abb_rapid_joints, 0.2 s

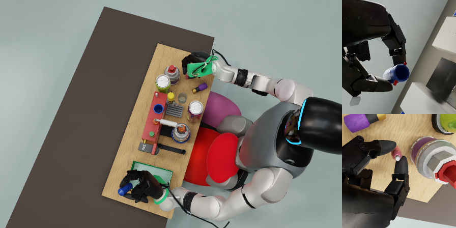R joints -17 -23 9 13 -23 46 3, 355 -206 61, 21 45 -87, 91 -42 0, 15, tips 5 76 130, 3 101 124, -42 41 60. L joints -34 43 -61 51 52 51 65, 403 311 189, 76 64 1, -61 73 -33, 24, tips 5 -70 129, 1 -102 125, -42 -41 59. Camera 259 236 1110, 9 -24 -97, -93 -36 0
T_ROB_R: MoveAbsJ [-17.5,-22.8,8.9,12.5,-22.6,46.0,3.0], vmax, fine, tool0;
T_ROB_R: g_MoveTo 15.3;
T_ROB_R: Set_thumb [5.5,75.6,129.8];
T_ROB_R: Set_index [2.8,100.6,124.2];
T_ROB_R: Set_middle [-42.2,41.3,59.8];
T_ROB_L: MoveAbsJ [-34.1,42.8,-61.4,51.4,51.6,51.3,64.9], vmax, fine, tool0;
T_ROB_L: g_MoveTo 23.9;
T_ROB_L: Set_thumb [4.7,-69.9,129.0];
T_ROB_L: Set_index [1.0,-102.1,124.9];
T_ROB_L: Set_middle [-42.4,-40.7,59.1];

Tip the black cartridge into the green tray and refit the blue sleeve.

T_ROB_R: MoveAbsJ [-19.4,-28.1,13.3,-2.0,-24.2,58.1,13.5], vmax, fine, tool0;
T_ROB_R: g_MoveTo 0.0;
T_ROB_R: Set_thumb [5.5,75.8,129.7];
T_ROB_R: Set_index [2.6,101.0,124.4];
T_ROB_L: MoveAbsJ [-30.3,45.9,-54.4,35.3,45.4,58.2,58.3], vmax, fine, tool0;
T_ROB_L: g_MoveTo 0.0;
T_ROB_L: Set_thumb [4.6,-69.3,129.2];
T_ROB_L: Set_index [0.8,-102.6,125.1];
